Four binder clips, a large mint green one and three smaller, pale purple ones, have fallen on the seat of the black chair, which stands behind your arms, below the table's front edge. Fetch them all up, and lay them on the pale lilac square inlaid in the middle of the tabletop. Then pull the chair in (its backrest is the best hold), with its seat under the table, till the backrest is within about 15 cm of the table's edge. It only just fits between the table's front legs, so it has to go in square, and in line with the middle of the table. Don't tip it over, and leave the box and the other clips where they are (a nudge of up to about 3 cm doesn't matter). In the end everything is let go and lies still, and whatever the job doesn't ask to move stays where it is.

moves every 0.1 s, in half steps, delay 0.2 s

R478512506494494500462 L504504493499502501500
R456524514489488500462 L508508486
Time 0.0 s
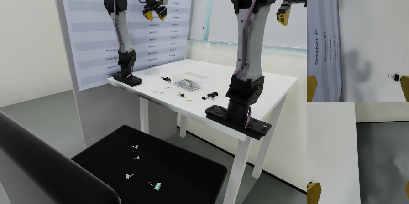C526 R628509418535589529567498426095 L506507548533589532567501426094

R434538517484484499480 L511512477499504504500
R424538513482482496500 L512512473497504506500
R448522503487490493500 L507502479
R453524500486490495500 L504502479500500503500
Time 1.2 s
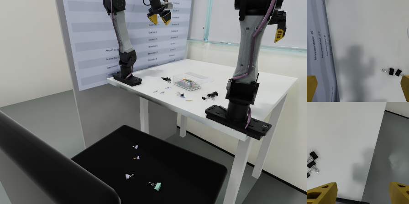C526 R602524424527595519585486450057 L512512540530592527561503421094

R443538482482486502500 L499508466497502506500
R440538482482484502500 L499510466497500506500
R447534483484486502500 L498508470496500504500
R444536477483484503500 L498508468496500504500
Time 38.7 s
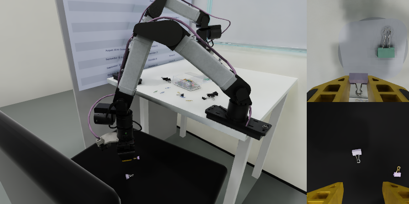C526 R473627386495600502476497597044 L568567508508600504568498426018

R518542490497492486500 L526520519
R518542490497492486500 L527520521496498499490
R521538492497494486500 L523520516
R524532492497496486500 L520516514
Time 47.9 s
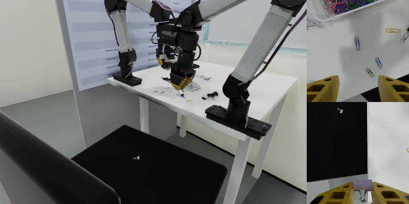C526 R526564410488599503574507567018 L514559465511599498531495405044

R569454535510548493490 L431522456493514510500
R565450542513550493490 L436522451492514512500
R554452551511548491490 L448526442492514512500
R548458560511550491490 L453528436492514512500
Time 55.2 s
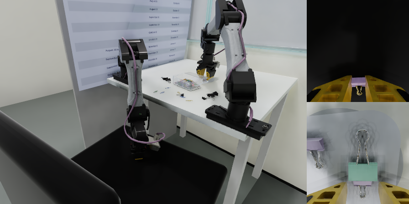C526 R573583496500600504567503426035 L482651414499600503516503401014

R497444492500498500500 L500424497
R496412493504494498500 L501386496
R491376492513488498500 L502346483
R488344489521484498500 L504332479
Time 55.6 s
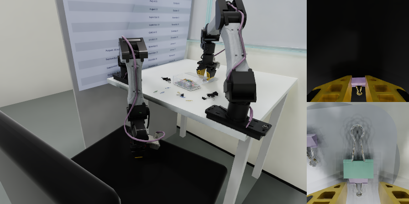C526 R573583494500600501567501426035 L481648416499600504515504401014

R487336482528476496500 L500334494
R482348475532472495500 L495344514506500503490
R484402476521476495500 L491396527511500503490
R486448486511482497500 L489440531513500504490
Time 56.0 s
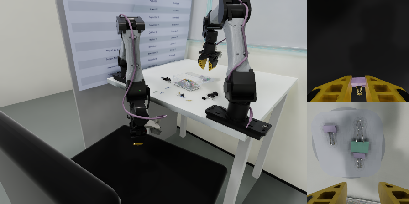C526 R573565493501600509571506430035 L483625409501600497515497401014

R490476499506488497500 L490476534513500504490
R491484497504490498500 L489486531511500503490
R491484497504492498500 L492486523507500501490
R493484499504494498500 L493484519506500503490
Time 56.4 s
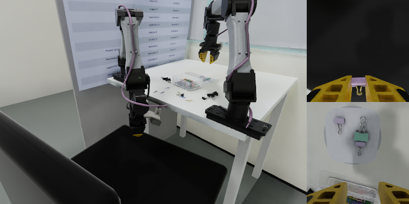C526 R572558490501599514575509435035 L483616410500600499515499401014

R493482502504494498500 L495484511
R494480503506496500500 L497482500
R497480503 L498486496
R500482503 L498492496
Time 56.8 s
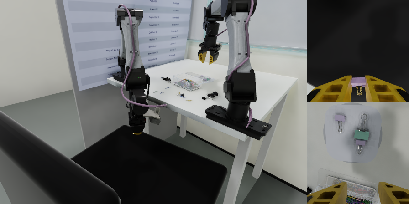C526 R571558490501599514577508437035 L482616413499600503515503401014

R500486503
R501494501
R499500501
hold
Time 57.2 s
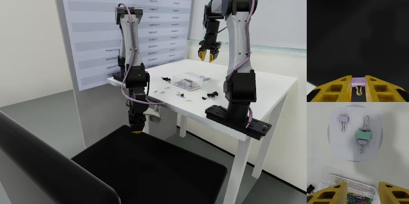C526 R570556490501599516578509438035 L482614413500600502515502401014

hold
R482500478500498497540 L493480502500502497490
R463500454500494497540 L485458505500504497490
R460500449500492497540 L486452506
R456494447503492497521 L487442505500504494490
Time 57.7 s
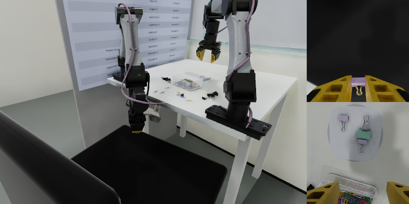C526 R569556488501599515578509438063 L482613413499600502515502401014

R459496450503492497512 L488442513501504493490
R457504440501492496500 L488442524504504493490
R454504435500492497500 L494440530504502493490
R454502432500492497500 L499440533503500494490
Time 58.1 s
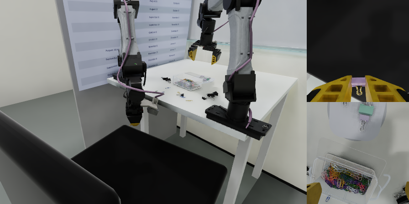C526 R561555478501599515583508445094 L480604414500600500512500401014

R454502432500492497500 L502440538503500494490
R469504454 L504458531506500494490
R472506451500496500500 L509462534504498496490
R472508443497496500500 L512464539504498496490
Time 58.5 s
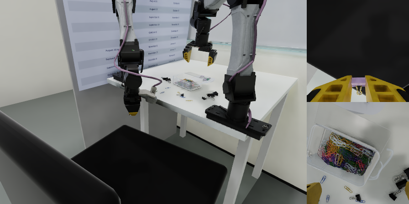C526 R553554467501599516587507451094 L478594417502600498511498401014

R464508425497492500500 L514454546504498496490
R472504443497494500500 L516462535
R476504441496496502500 L521464536501496496490
R476508436494496503500 L522468546
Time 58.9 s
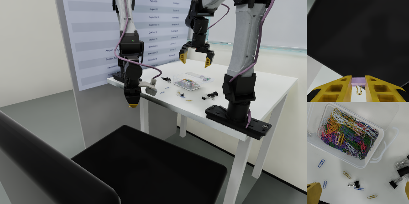C526 R547553457499599516590508457094 L479587422502600498513498401014

R470512416490492504500 L524462556503496497490
R476508436492494503500 L521468539
R477506434492494506500 L521472539501498496490
R476510427487492507500 L524474547503496497490
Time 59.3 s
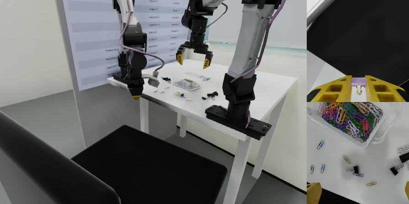C526 R543552448497599516592509462094 L482580429503600497516497401014

R469512410486490509500 L527470559503494497490
R467506407486488512500 L531466560503494497490
R466506405485488513500 L531468560503496497490
R472508413483490512500 L527476559504496498490
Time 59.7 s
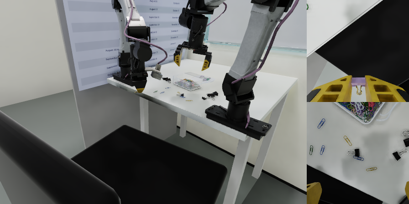C526 R538551437493599515594512469094 L485575435503600496519495402014

R469510410480488512500 L527478562506496497490
R467510410479488513500 L530478561506496497490
R473510421480490512500 L525482552506496497490
R467508422478490515500 L528482552507496496490
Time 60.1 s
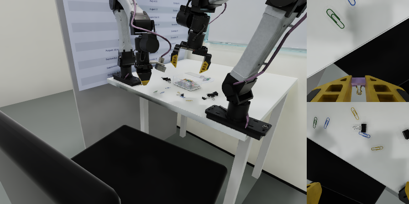C526 R533550425485598511596517478094 L490570444505600496524495403014

R460508420476486516500 L532480553510496496490
R467510436479490513500 L528486543510496496490
R457510437479488513500 L534482543508494494490
R449508438478486515500 L541478541507494493490
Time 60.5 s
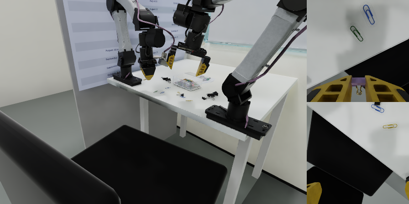C526 R527550414476597504596524486094 L494567452505600497530496405014

R455508449480488512500 L539478532505494491490
R445508456480488512500 L545472529505496491490
R434508459480486512500 L552468524505496491490
R435510463480486512500 L551468521504494490490
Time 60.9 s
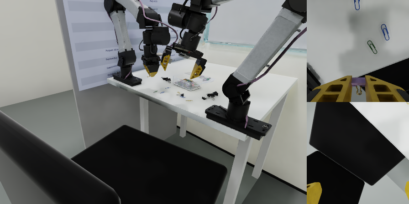C526 R521549406470595496595530493094 L498565459506600501535499406014

R424504467482486513500 L553472523505496491490
R414496471485486516500 L553474523507496493490
R412494471488484516500 L556476523507494493490
R406494471488484516500 L559476523507494493490
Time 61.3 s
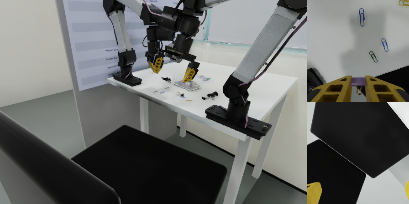C526 R513550400468594486594533500094 L503562463508600502539499408014

R404494470489484514500 L560478524507494493490
R400494466489484514500 L564478525507494496490
R400496463489484514500 L567480525507494496490
R401498461490484513500 L567482525507496496490
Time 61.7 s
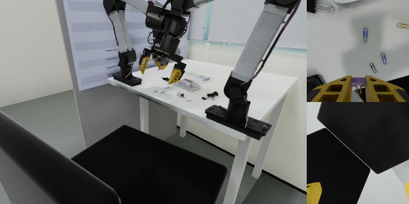C526 R500550395464591479592538509094 L510559467509600504544500410014

R401498461490484513500 L566482527506496494490
R424498472493490510500 L551486518506498494490
R426500471493490510500 L554486521506498494490
R423500465495488509500 L559488525504496496490
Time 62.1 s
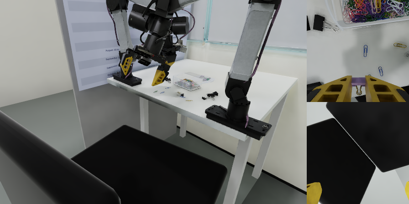C526 R487549389462589474588543517094 L518557471509599506548500413014

R410502456495484509500 L570488531504492496490
R427506464494488506500 L559490523504496496490
R430506464494490506500 L559492523504498496490
R427506461496488507500 L562492528503496497490
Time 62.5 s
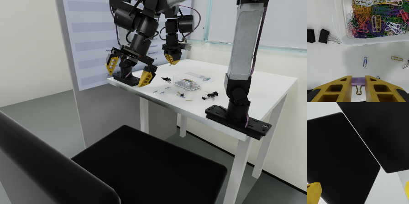C526 R476548384460587471585547524094 L525555475509599507552501415014

R414506451496486507500 L573492536503494497490
R431510462497488506500 L560494527
R433512464499490504500 L557500527500498497490
R430512461499490504500 L559502531500496497490
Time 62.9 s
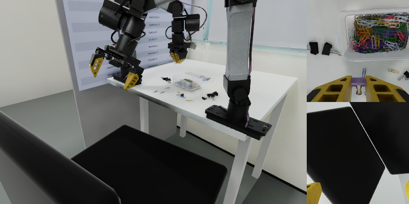C526 R466547378460586468581550531094 L532554479509599508556501417014

R417510451500486506500 L572504541500494497490
R435516461500490503500 L563502530
R437518462501490501500 L563508530497496497490
R434518462501490501500 L564510531496496496490
